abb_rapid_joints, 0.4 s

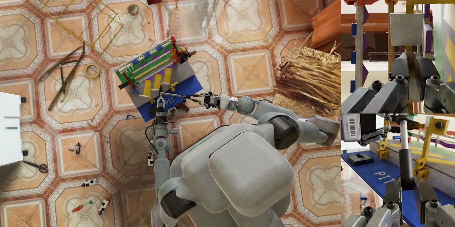R joints -105 48 16 114 11 27 -13, 292 -76 343, 69 72 -9, 73 -67 14, 14. L joints 88 -64 -8 -114 80 -3 -11, 411 23 389, 83 -56 1, 2 1 -100, 8. Camera 223 91 1533, 4 -3 -100, -56 -83 0
T_ROB_R: MoveAbsJ [-104.7,48.3,15.7,114.0,10.7,27.0,-12.5], vmax, fine, tool0;
T_ROB_R: g_MoveTo 13.9;
T_ROB_L: MoveAbsJ [88.1,-63.9,-8.0,-114.2,80.1,-3.4,-10.5], vmax, fine, tool0;
T_ROB_L: g_MoveTo 7.9;

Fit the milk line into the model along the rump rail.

T_ROB_R: g_MoveTo 0.0;
T_ROB_L: MoveAbsJ [87.9,-64.2,-7.5,-112.8,80.4,-3.5,-11.7], vmax, fine, tool0;
T_ROB_L: g_MoveTo 0.0;
